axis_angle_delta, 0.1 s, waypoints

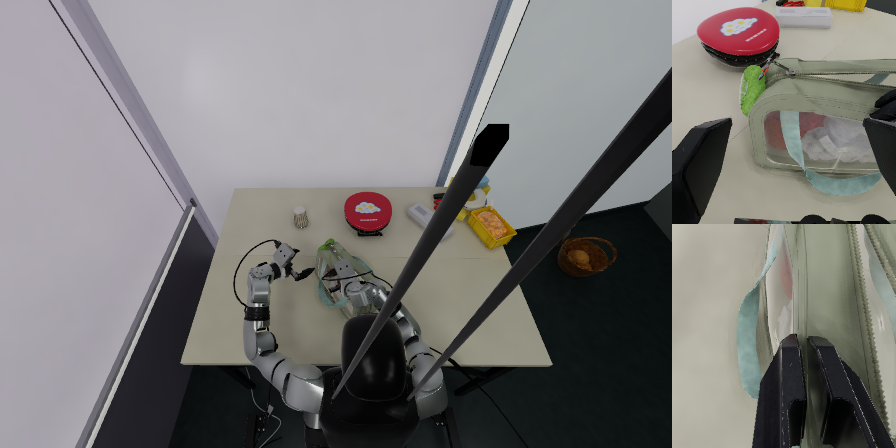R 348 67 159, 65 35 -68, 48 -88 0, 4. L 381 184 227, 60 -70 -39, -76 -65 0, 82. Camera -115 50 1042, 62 4 -78, 4 -100 -2

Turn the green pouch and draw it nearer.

right position: -0.8 -0.9 0.0; rotation: 0.00 0.00 1.00 4.7; gripper: 0.0
left position: -0.8 0.1 -0.5; rotation: 0.53 -0.77 -0.36 5.7
